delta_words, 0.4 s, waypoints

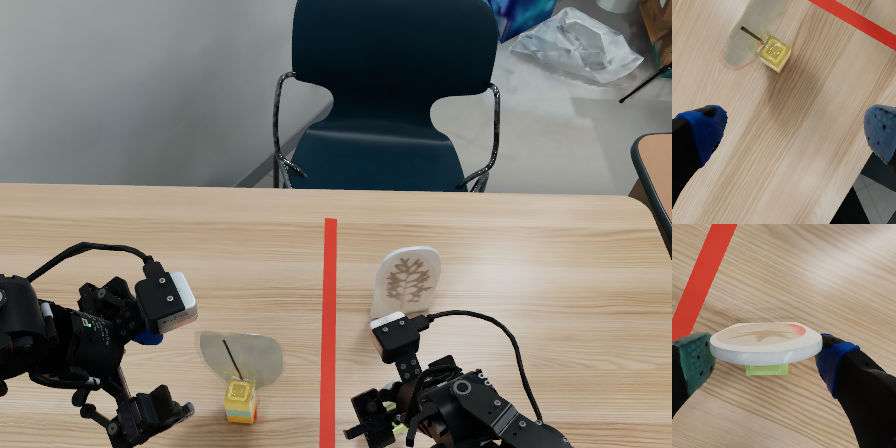R 91 717 316, -20 87 45, 90 -2 43, 56. L -148 582 278, 44 86 25, 48 1 -88, 83. Camera 789, 2 77 63, 100 -3 0

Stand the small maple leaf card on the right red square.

R right 36 down 6 away 13 cw 25 tipleft 1 close 40 L right 0 tipaway 0 open 1
